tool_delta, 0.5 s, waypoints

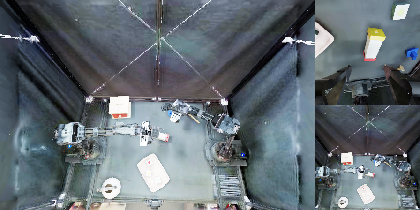R 180 1039 398, 18 98 -9, -52 1 -86, 53. L -20 987 254, 50 86 8, 8 -13 99, 61. Camera 1144, 2 90 44, 100 -2 0

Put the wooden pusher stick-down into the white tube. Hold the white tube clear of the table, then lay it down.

R538387554495486521501 L483521571514550515500
